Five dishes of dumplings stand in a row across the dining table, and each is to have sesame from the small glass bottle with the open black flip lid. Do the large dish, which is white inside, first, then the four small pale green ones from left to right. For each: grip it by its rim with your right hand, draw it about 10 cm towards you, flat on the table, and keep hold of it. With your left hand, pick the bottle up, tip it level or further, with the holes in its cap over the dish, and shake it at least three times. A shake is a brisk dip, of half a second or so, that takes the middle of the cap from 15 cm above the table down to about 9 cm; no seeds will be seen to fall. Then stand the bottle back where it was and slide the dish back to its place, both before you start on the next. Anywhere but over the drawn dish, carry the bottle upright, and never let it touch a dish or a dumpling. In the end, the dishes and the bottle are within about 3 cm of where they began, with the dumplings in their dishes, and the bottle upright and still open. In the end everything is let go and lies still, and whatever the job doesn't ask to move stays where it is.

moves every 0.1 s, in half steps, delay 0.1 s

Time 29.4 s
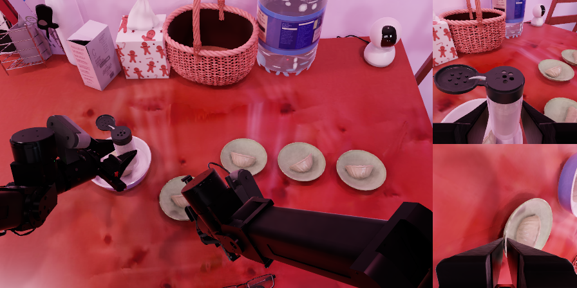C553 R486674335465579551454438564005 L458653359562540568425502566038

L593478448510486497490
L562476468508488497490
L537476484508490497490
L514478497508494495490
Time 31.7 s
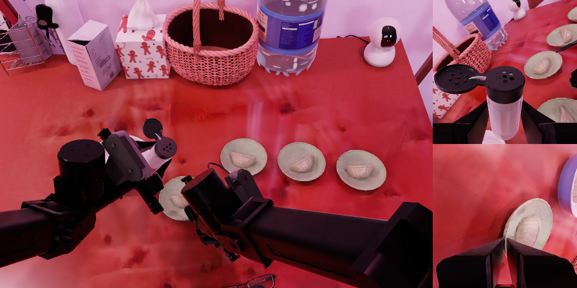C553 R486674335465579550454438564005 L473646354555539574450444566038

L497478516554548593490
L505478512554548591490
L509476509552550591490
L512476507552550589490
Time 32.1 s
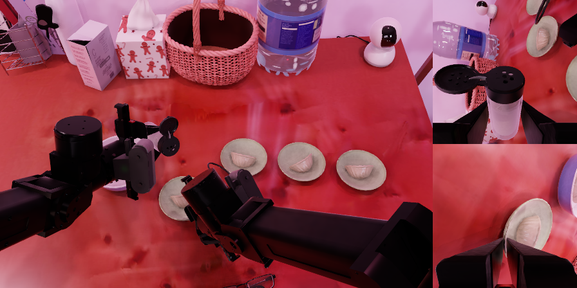C553 R486674335465579550454438564005 L473640358553543573517410540038

L516478505552552591490
L518486499543544573490
L516494495532534558490
L508542495516518535490
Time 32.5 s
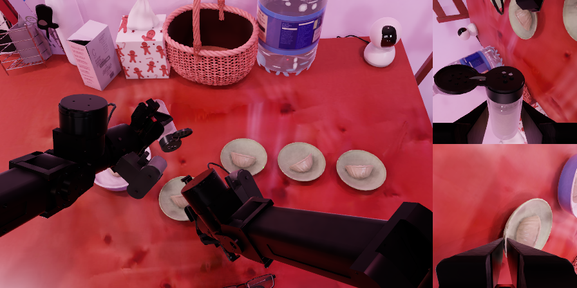C553 R486674335465579550454438564005 L475635360552545572559420507038

L502580496505508516490
L498614496498502506490
L500616498
L500524502
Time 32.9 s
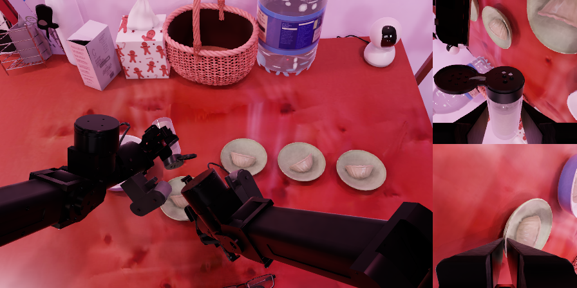C553 R486674335465579550454438564005 L476649359551548571568427500038

L500438502
L502386502
L500394498
L497500490490500505490
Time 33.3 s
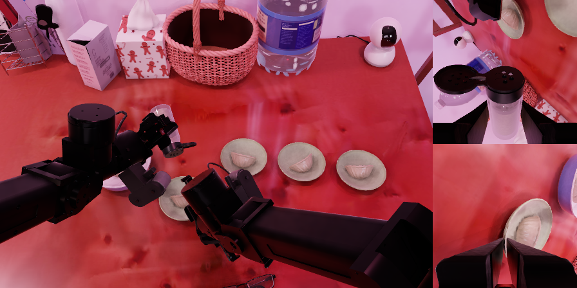C553 R486674335465579550454438564005 L476637360552544574567426497038

L497584490490500505490
L497634492490500505490
L500624496
L502520502
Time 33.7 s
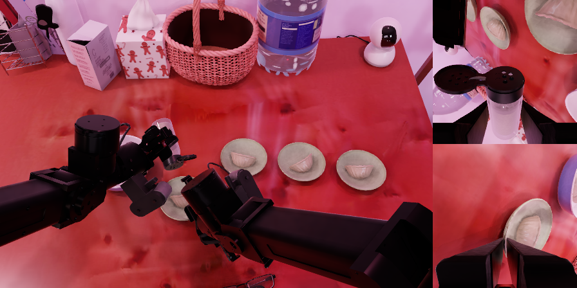C553 R486674335465579550454438564004 L475650359551548571568427501038

L502436502
L502388502
L502396496
L499500490490502503490
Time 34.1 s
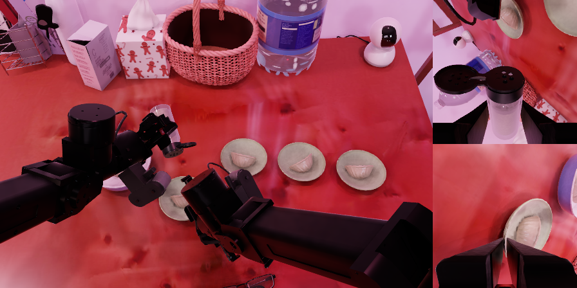C553 R486674335465579550454438564004 L476637360552544574567426497038

L497582490490502503490
L499632492490502503490
L502622496
L504520502
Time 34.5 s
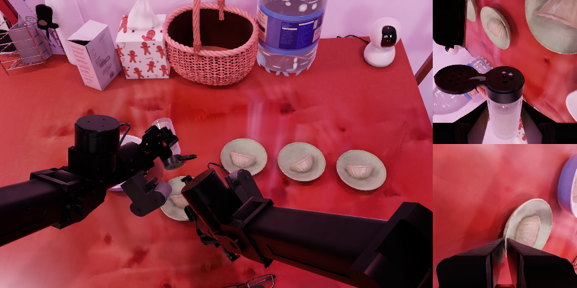C553 R486674335465579550454438564004 L476650359551548571568427500038

L502438500
L504392500
L502404496
L493470490479492487490
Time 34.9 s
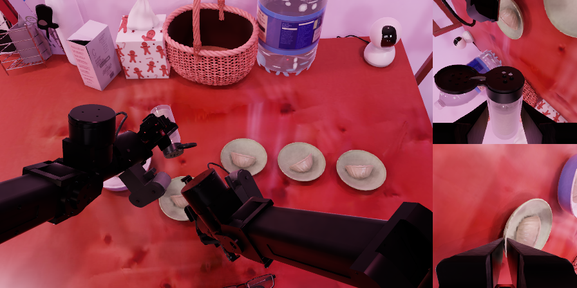C553 R486674335465579550454438564004 L476637360552543574567426497038

L487514489470482472490
L483542487455468447490
L479544487445458427490
L485538487442452413490
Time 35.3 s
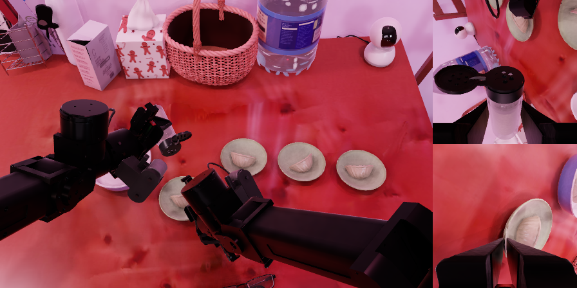C553 R486674335465579550454438564004 L473639358551546573543413524038

L491538485442452410490
L499536482440454408490
L503536480440454408490
L509532477438454408490
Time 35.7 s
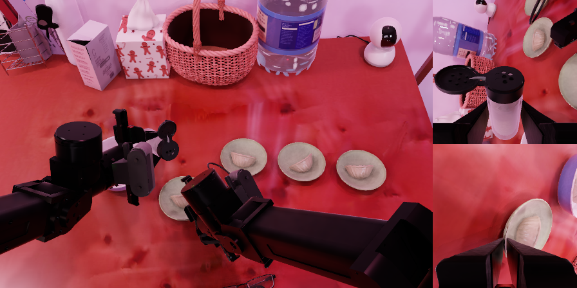C553 R486674335465579550454438564004 L472644356553543573490417555038

L512530475438456408490
L518522475438456408490
L521518477438456410490
L519510483449464425490
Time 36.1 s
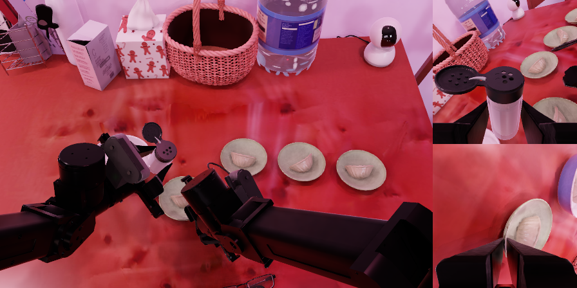C553 R486674335465579550454438564004 L474649351556538573433470567038

L515508487460472440490
L508506494478484465490
L502506498489492485490
L498506500496496496490
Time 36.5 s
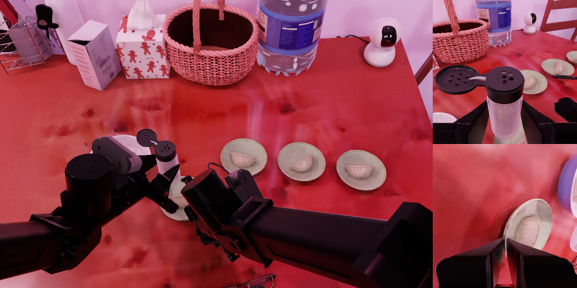C553 R486674335465579550454438564004 L476649350557536574421499562038

L498508498
L500508498
L500508498
L500506500
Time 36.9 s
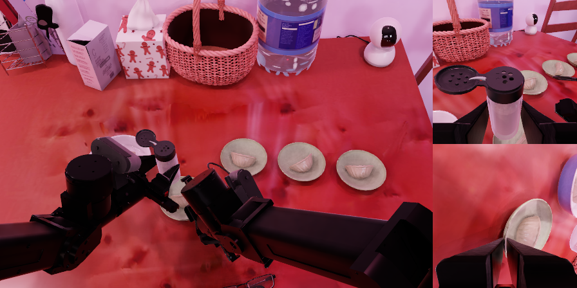C553 R486674335465579550454438564004 L476649349557536574421500561038

hold
hold
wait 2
L488500507
L479500513500502500490
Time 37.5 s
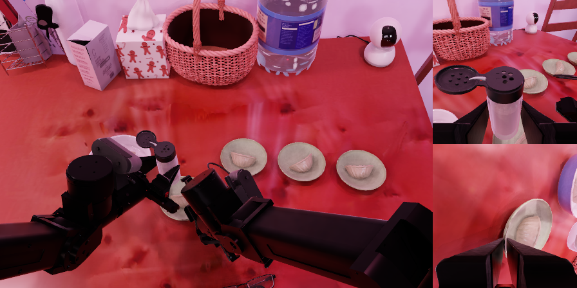C553 R486674335465579550454438564004 L476650350557536574420501561038

L452498531500506500490
L431496545500508502490
L404498560500512502490
L392502565498516502490
